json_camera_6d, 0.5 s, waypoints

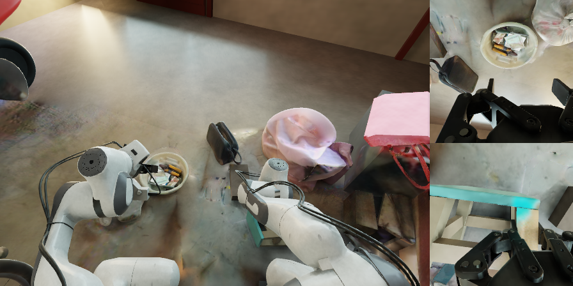R 200 300 1037, -6 66 75, -41 -70 58, 30. L -281 102 856, 1 17 99, -100 -3 2, 88. Camera 1134, 3 -64 -76
{"right": {"position": [0.200, 0.300, 1.037], "rotation": [-0.911, 0.268, -0.313, -0.407, -0.701, 0.585], "gripper": 0.030}, "left": {"position": [-0.281, 0.102, 0.856], "rotation": [-0.036, 0.985, -0.169, -0.999, -0.033, 0.018], "gripper": 0.088}}

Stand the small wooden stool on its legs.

{"right": {"position": [0.099, 0.230, 0.966], "rotation": [-0.778, -0.156, -0.609, -0.269, -0.793, 0.546], "gripper": 0.000}, "left": {"position": [-0.281, 0.102, 0.856], "rotation": [-0.036, 0.985, -0.169, -0.999, -0.033, 0.018], "gripper": 0.088}}
